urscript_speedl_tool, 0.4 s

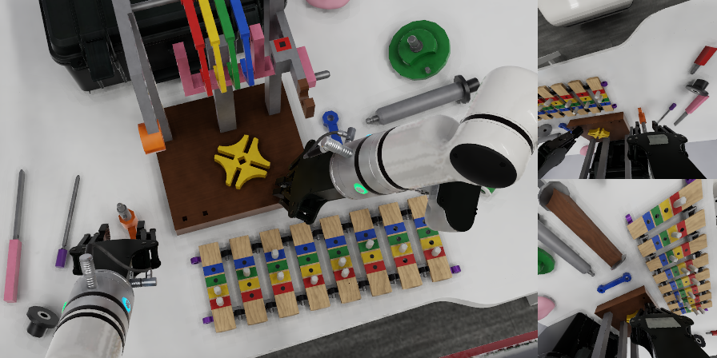R 19 784 270, -48 86 16, -25 4 -97, 7. L -160 769 210, -6 77 64, -100 0 -8, 36. Camera 822, 0 94 34, 100 0 0

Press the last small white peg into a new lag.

speedl(in_tool([0.004, 0.005, -0.064, -0.02, -0.01, 0.01]), a=5) # right
rq_move(255) # right
speedl(in_tool([0.000, 0.000, 0.000, 0.00, 0.00, 0.00]), a=5) # left
rq_move(105) # left
